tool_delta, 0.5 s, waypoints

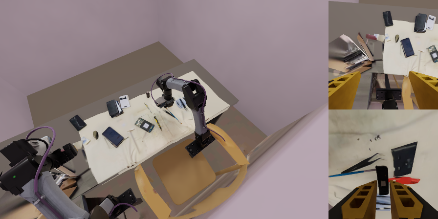R 31 903 598, 4 100 -5, -47 6 88, 19. L -453 629 141, -27 88 38, 80 -1 59, 93. Camera 939, 0 85 52, 100 0 0

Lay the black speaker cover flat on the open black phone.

R501507480494501500495 L500500500
